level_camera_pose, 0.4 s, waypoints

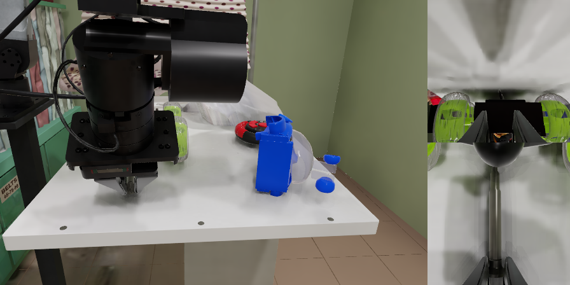R -96 176 318, -12 88 46, 97 2 23, 14. L -164 153 593, 20 71 -68, 96 1 29, 21. Camera 195, 1 36 93, 100 -3 0
R476544330488588546597502523014 L459538398520571432596501529021

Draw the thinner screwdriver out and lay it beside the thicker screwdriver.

R478544330486588546596501526000 L459538398519571432596501529020
